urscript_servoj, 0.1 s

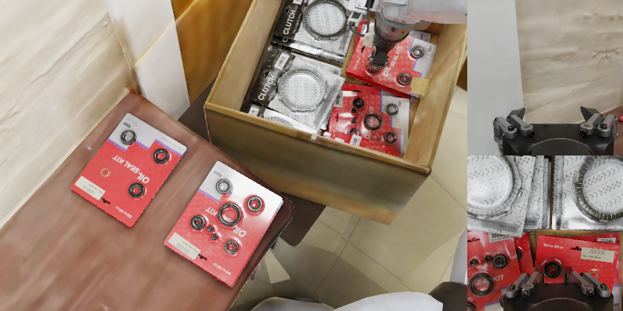R joints -124 -42 29 76 88 -22 -26, 420 -575 -124, 6 -13 -99, 57 -81 14, 27. L joints 99 -63 -73 -134 -41 34 21, 421 341 152, 94 -23 -27, -24 -97 1, 90. Camera 148 32 857, 28 -22 -94, -61 -79 0
servoj([-2.1716, -0.7324, 0.5025, 1.3338, 1.5340, -0.3793, -0.4604]) # right
rq_move(178) # right
servoj([1.7333, -1.0952, -1.2690, -2.3464, -0.7109, 0.5966, 0.3602]) # left
rq_move(0) # left

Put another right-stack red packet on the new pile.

servoj([-2.0934, -0.7603, 0.4873, 1.3589, 1.5337, -0.4255, -0.4962]) # right
rq_move(217) # right
